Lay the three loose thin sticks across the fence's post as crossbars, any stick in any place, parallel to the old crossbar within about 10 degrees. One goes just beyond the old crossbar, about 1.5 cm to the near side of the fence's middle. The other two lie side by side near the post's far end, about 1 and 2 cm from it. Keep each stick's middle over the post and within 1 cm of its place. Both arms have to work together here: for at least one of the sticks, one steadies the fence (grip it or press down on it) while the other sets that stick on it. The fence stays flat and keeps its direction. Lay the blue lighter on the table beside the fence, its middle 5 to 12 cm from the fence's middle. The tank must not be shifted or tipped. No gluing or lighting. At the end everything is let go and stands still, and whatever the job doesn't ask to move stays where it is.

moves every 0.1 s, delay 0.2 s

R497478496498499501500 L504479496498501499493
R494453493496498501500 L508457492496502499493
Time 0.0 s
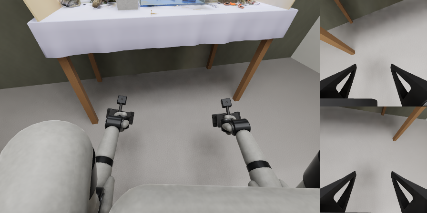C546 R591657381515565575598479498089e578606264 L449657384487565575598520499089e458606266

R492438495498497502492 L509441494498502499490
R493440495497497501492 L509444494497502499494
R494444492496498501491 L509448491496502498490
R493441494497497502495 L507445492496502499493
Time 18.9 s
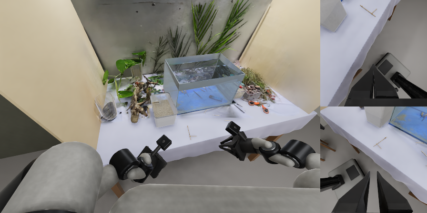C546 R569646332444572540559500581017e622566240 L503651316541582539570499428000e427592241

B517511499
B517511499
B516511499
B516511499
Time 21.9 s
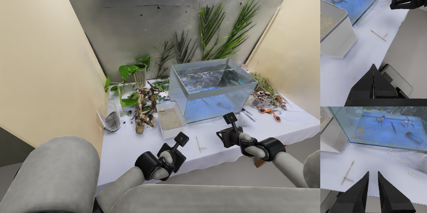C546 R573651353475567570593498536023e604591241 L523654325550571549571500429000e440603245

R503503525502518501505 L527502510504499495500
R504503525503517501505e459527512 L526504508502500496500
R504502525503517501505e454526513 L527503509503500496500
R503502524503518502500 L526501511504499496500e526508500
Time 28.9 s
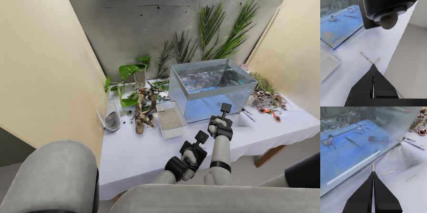C546 R583660379532558575592500461001e539608267 L548659336556557560573500432000e465611246

R501498500
R501498500
R501498500
R501498500
R501498500
R501498500
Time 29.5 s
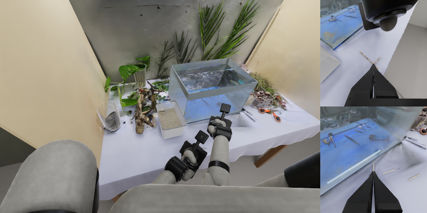C546 R583660379531558575592500462001e538607267 L548659336556557560573500432000e465611246

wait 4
R502499497500492500500
R504499495500485500500
R508500491499482499500
R507502490498482499500
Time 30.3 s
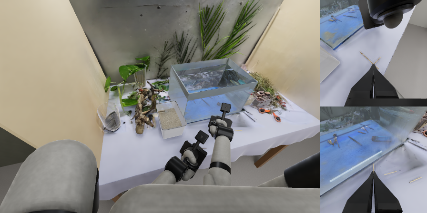C546 R582659379525557578595502468001e540608265 L548659336556557560573500432000e465611246

R506500492499482500500
R505499493500482500500
R507500492500482500500
R508500492499482500500
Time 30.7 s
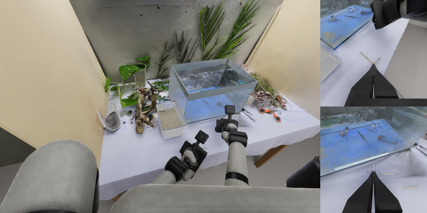C546 R584659376504558581600501494001e550611258 L548659336556557560573500432000e465611246

R507498493500482499500
R506497494501482499500 Le503500495
R505498493500482500500 Le504500495
R504500492499482500500
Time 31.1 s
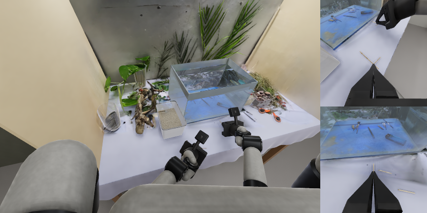C546 R586660372483558580598501520001e562612253 L547659336556557560573500432000e465611246

R503498493500482500500
R502497493500482500500 L500498501
R501498491500482500500 L500498501
R499498491500482500500 L500498501
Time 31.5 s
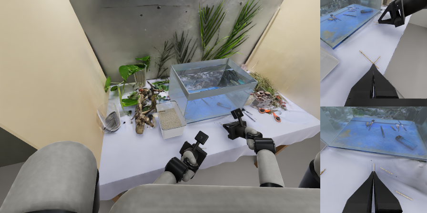C546 R587660369463559572589501545001e572610252 L547660336556557560573500432000e465612245

R496498490500482500500
R494498490500482500500
R489498490500481500500
R486498488500482500500
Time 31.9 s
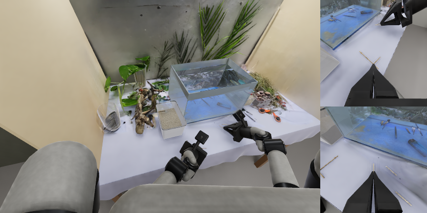C546 R585659364446559560575501567001e580607252 L548659336556557560573500432000e465612245

R482498487500482500500
R479499485500482501500e513491503
R475499484500482501500 L506504499
R476498484500482500500 L511508498
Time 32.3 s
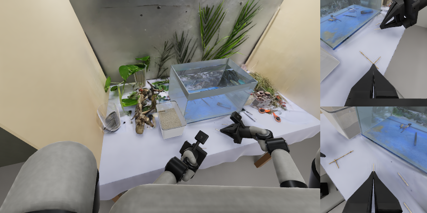C546 R578659359432559544554500584001e585604254 L548659336556557560573500432000e466612245

R475498484500482500500 L510511497
R475499484500482500500 L505512497
R475500483500482500500 L502509499
R477500484500483499500 L501507499
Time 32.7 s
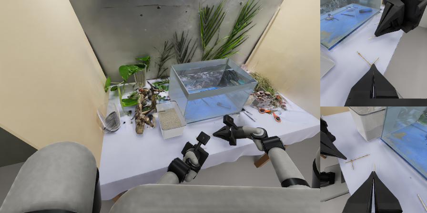C546 R567658352422558524530501595001e588602255 L550662336556556560573500432000e468612245

R487500491500490499500e510490507 L500504499
R490500493500491499500e511489508 L499504499
R492499493500491500500 L499504499
R490497494500492500500 L499504499
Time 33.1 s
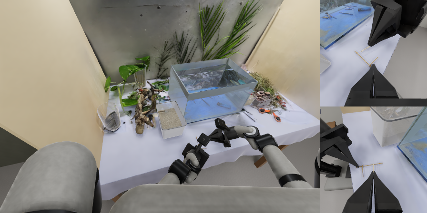C546 R557659347419558507510501600001e589600257 L551664336557556560573500432000e469612246

R490498494500493500500 L499504500
R494499496500495500500e508490507 L499503500
R496501498501497500500e508489509 L499503500
R501503500501499500500 L499502500
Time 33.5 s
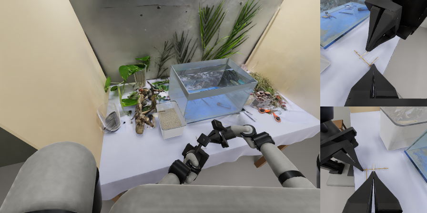C546 R553659344419558498499501600001e591598259 L551664336557556560573500432000e469612246

R500504500500498500500 L499503499
R496505499 L499503499
R496505498500497500500 L499503499
R496504498e503492509 L499502500
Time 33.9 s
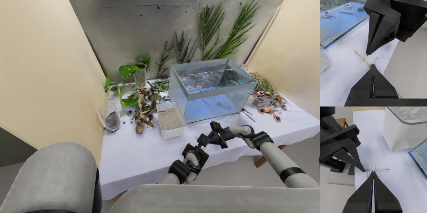C546 R552660343419559496495501600001e592596261 L551665336557556560573500432000e469612246

R499502499e505492507
R502497503
R506497504
R503498503
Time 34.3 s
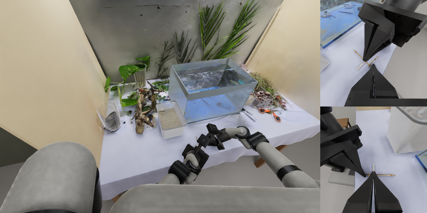C546 R549662341419558492491501600001e592595263 L551665336557556560573500432000e469612246

R502499502
R502499502
R501499501
hold
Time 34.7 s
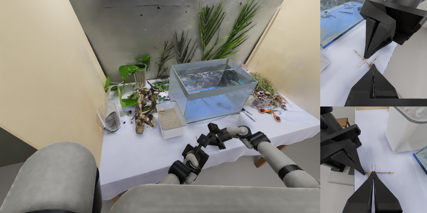C546 R550662342419559493492501600001e593595264 L551665336557556560573500432000e469612246

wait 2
R500502500
R500505499
R500507499
R499505499
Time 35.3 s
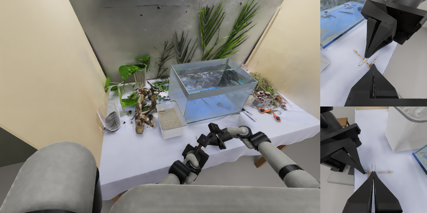C546 R551663342419559493492501600001e593595264 L551665336557556560573500432000e469612246

R500503501
R500503501e501495507
R500503500e501495506
hold
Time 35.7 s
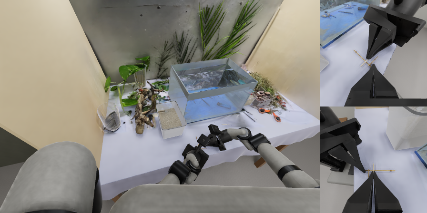C546 R551664342419558494493501600001e592595264 L551665336557556560573500432000e469612246

hold
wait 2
R502500501
hold
hold
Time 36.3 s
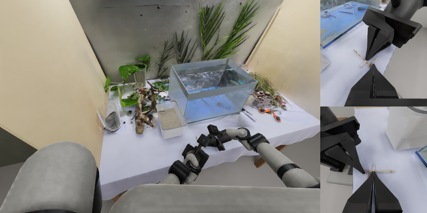C546 R551665342419558493492501600001e592594266 L551665336557556560573500432000e469612246

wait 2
R499501499
R498502499
R499502499
R500501499
hold
R499501499
hold
R499500499
R498499499
R498499499
R498499500
R498499501
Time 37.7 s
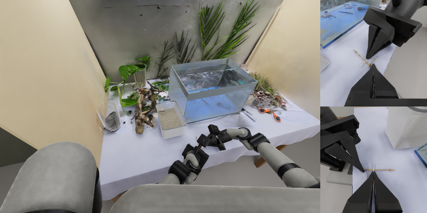C546 R551665342419559494493500600001e592594266 L551665336556556560573500432000e469612246

R499499500
R500499500
hold
hold
hold
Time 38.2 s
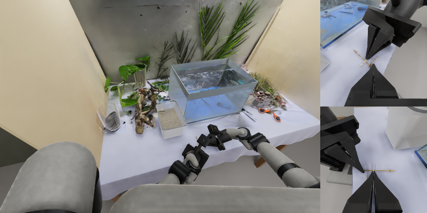C546 R551665342419559494492500600001e592594266 L551665336556556560573500432000e469612246

hold
R499499500500500501514
R499499500500500501509
R501499500500500500506
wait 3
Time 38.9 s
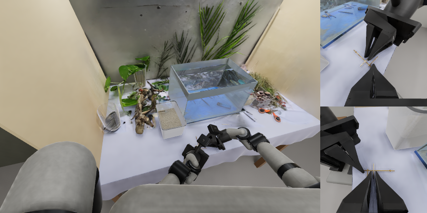C546 R551665342419559494492500600010e592594266 L551665336556556560573500432000e469612246

R500494500
R500489500
R504484502500503500506 L500497500
R510483503499507499506 L500494500
R517490505499513499508 L501490500
R523498508499518499505 L501488499
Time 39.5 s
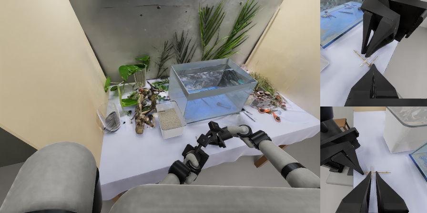C546 R551660343419558496495500600012e595593263 L551665336556556560573500432000e469612246

R525503507498520498507 L502485500
R523503506498519498506 L504482499
R523500508499518499508 L505483498
R524500509499519499506 L504484498
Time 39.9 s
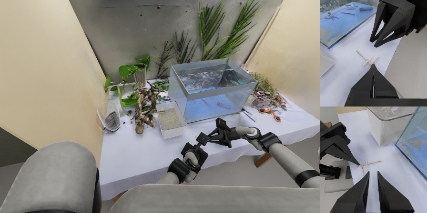C546 R559658347421559515520501598021e600592256 L550662336555557561574501432000e468612245

R521501508499517499507 L495489486498505503500
R517502506499515499505 L486493474495508507500
R514501505499512499500 L485497474495508507500
R514500505499512499506e504497494 L486497473495509507500
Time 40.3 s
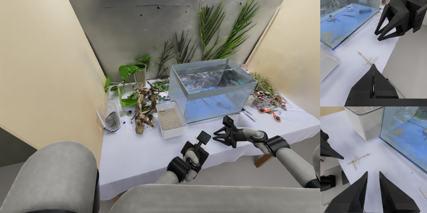C546 R569658351428561534544502590029e602592251 L547658333554560558572502431000e465611245

R517499507499514499506e503498493 L485496469494510508500
R516499506499512499500 L487495473495509507500
R515500505499513500505 L486497473494509507500
R515500506499514500505 L484496470493509508500
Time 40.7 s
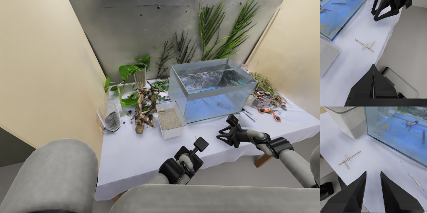C546 R575658354436562546560502580035e602592248 L539659323551571548564506423000e454609244

R514500505499512499500 L486496473494508507500
R513500506500512499506 L486496472494509507500
R515499508500514500505 L484496469493510508500
R513500506499513500500 L485496474494508507500
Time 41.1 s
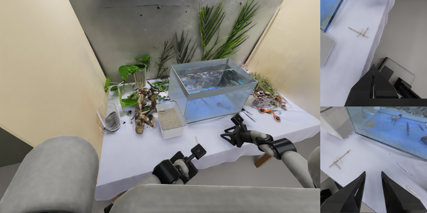C546 R582658356447564556573502568041e602593246 L531659313546581537555507417000e445605246

R513499506499513500506 L484497474495508507500
R515498508500514500506 L483496469494509508500
R514499507500512500500 L485496472494508507500
R513500506499512500505 L484496475494508507500
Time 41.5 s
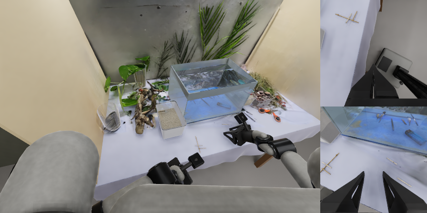C546 R588658359459564564585502552047e600595245 L523659302539588526544507411000e438600248

R515499507499514500505 L482496472494509509500
R513498507500512499500 L484496474494508508500e486482516
R512497508500512499506 L484496476494507507500e487482517
R514497508500513500505 L481496478496507508500
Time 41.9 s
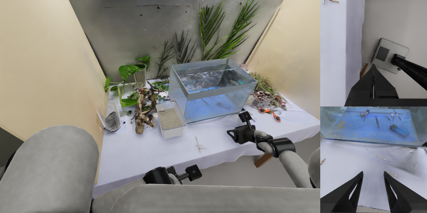C546 R595659361472566570593502536052e597598245 L516659291530594515533504406000e432594252

R513496508500512500500 L483497477495507508500
R509497506500507500500 L491496485497505504500
R510498506500509500506 L499495495
R515500506500512500506 L502496496
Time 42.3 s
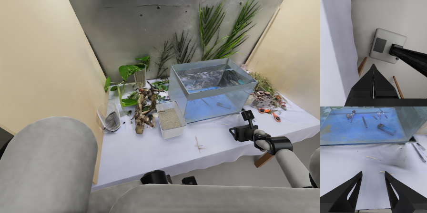C546 R599659363483566573598501522057e593600246 L508659283520598507525502403000e428589257

R513500506500511500500 L504497496
R510500504499508500500 L504497496e499495509
R508502503499506500500 L504496496e499494510
R507503503500505500500 L502497500
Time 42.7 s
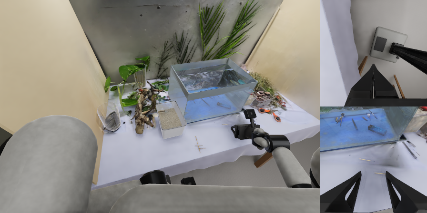C546 R604659365493566575600501508062e590602248 L507658283519598506524502403000e427588258

R506505502500504500500 L502499498
R507505502500504499500 L503499496
R507504503500505499500 L502499497
R505501503500503499500 L501499498
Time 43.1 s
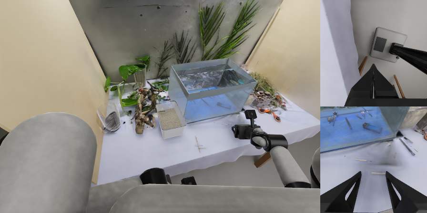C546 R606661366497567574600501502062e588603250 L507658283519598507523502403000e427587259

R503500502
R503499501 Le500497506
R502500501 Le500497506
R502499500 L500499502
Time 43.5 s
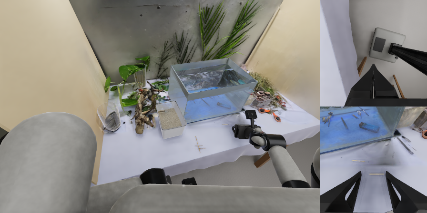C546 R607662367500567574600501499062e587603251 L508658282520598505523501403000e427586260

R502499501 L501499501
hold
hold
hold
